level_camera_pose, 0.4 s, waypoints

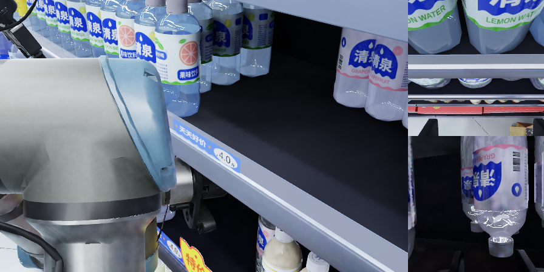R 138 418 660, 94 8 32, -32 0 95, 50. L -348 297 885, 36 89 29, 62 0 -79, 88. Camera 595, 0 47 88, 100 0 0
R535605415594508532468500595050 L413574471536589529562500421088

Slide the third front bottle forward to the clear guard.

R543604422597507524476500597051
